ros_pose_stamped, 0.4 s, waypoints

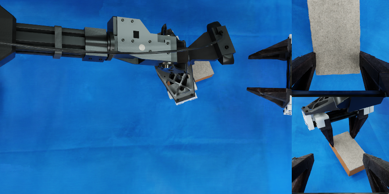R 34 -195 148, 11 97 -23, 99 -11 2, 63. L 62 -53 50, 11 -20 -97, -95 -32 -5, 51. Camera -168 22 776, 23 0 -97, 1 -100 1
right_pose: {position: {x: 0.0340, y: -0.1952, z: 0.1483}, orientation: {x: -0.581, y: -0.527, z: -0.466, w: 0.408}}
right_gripper: {position: 0.0628}
left_pose: {position: {x: 0.0618, y: -0.0531, z: 0.0504}, orientation: {x: 0.806, y: -0.581, z: 0.106, w: 0.048}}
left_gripper: {position: 0.0506}

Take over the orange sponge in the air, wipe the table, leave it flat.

right_pose: {position: {x: 0.0585, y: -0.1681, z: 0.1044}, orientation: {x: -0.616, y: -0.529, z: -0.450, w: 0.372}}
left_pose: {position: {x: 0.0790, y: -0.0208, z: 0.0919}, orientation: {x: 0.726, y: -0.683, z: 0.072, w: 0.048}}
left_gripper: {position: 0.0479}
